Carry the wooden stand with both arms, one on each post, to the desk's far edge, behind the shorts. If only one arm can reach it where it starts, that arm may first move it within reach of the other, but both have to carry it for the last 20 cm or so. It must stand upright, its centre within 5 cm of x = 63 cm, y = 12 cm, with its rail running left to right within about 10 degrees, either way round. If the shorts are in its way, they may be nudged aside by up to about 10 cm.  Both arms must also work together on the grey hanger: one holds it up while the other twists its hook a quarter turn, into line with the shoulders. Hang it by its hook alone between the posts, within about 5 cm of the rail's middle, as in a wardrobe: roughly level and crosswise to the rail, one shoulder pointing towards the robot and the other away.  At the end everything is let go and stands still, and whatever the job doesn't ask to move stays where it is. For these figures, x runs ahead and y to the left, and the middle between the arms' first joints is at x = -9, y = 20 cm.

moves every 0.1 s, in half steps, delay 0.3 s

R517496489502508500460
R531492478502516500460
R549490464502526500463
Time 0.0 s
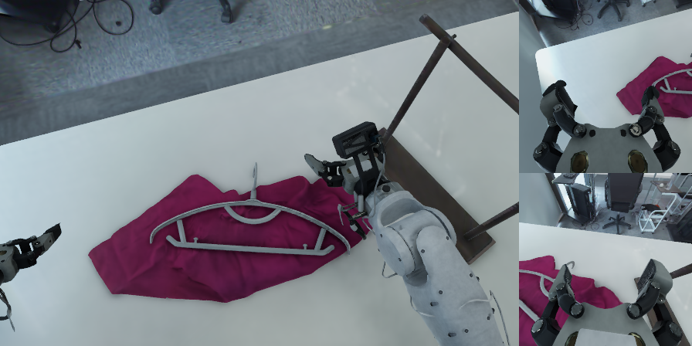C567 R536682353456526586588497547121e598679225 L400686307500560580600497503120e418660179

R561488454504532501483
R574486442504538501494
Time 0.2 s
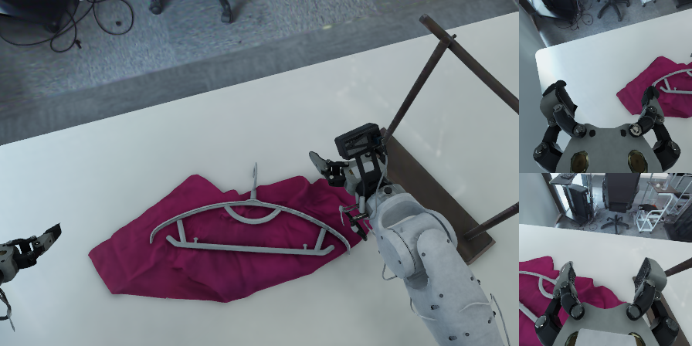C567 R538681352459525588590497543099e598679223 L400686307500560580600497503120e418660179

R585484437504542501500
R589482431504544501500
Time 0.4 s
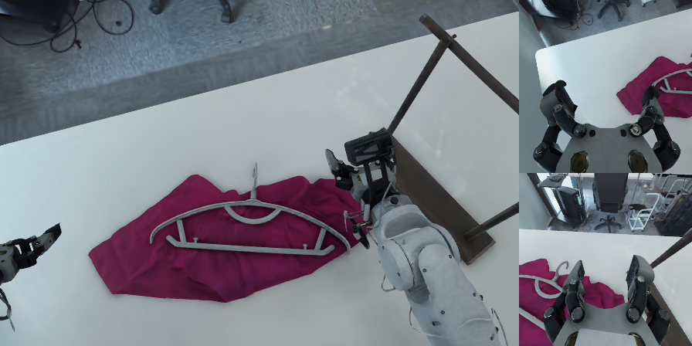C567 R544680349469524592594496533076e598679218 L400686307500560580600497503120e418660179

R591484432504546501500
R589484431505546503500
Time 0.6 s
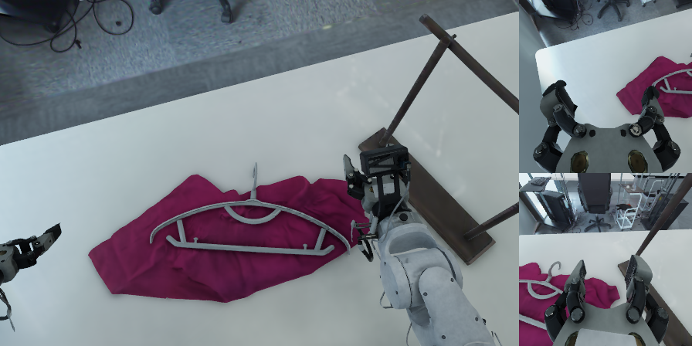C567 R553678343483522596598496518073e598679210 L400686307500560580600497503120e418660179

R589484431505546503500
R589484431504546501500
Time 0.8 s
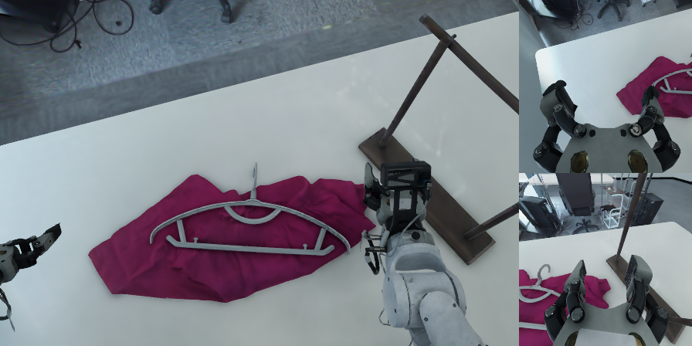C567 R564675336500520598600495501073e596678202 L400686307500560580600497503120e418660179

R589482431504546501500
R586484435505544503500e424482443
